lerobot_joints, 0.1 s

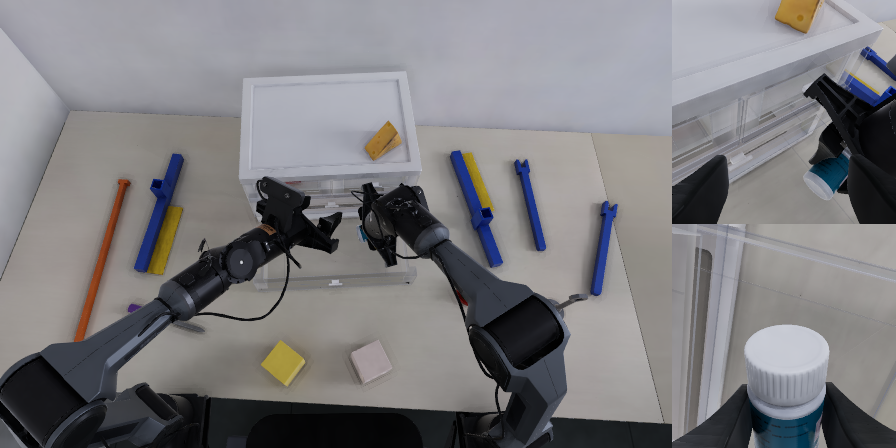R joints 27 111 -84 -3 52 106, 369 -64 121, 24 10 -97, -91 -32 -26, 36. L joints -38 85 -52 -49 5 39, 351 39 240, 67 -53 -52, -52 -83 19, 64. Camera 10 -6 937, 41 2 -91, 5 -100 0
{"right_j1.pos": 26.7, "right_j2.pos": 110.8, "right_j3.pos": -84.4, "right_j4.pos": -3.2, "right_j5.pos": 52.5, "right_j6.pos": 105.8, "right_grip.pos": 37, "left_j1.pos": -38.1, "left_j2.pos": 85.0, "left_j3.pos": -52.2, "left_j4.pos": -49.4, "left_j5.pos": 4.5, "left_j6.pos": 38.9, "left_grip.pos": 65}

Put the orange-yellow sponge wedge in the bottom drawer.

{"right_j1.pos": 26.7, "right_j2.pos": 110.9, "right_j3.pos": -84.2, "right_j4.pos": -2.0, "right_j5.pos": 52.4, "right_j6.pos": 105.2, "right_grip.pos": 0, "left_j1.pos": -32.3, "left_j2.pos": 88.5, "left_j3.pos": -64.3, "left_j4.pos": -43.2, "left_j5.pos": 19.1, "left_j6.pos": 38.7, "left_grip.pos": 66}
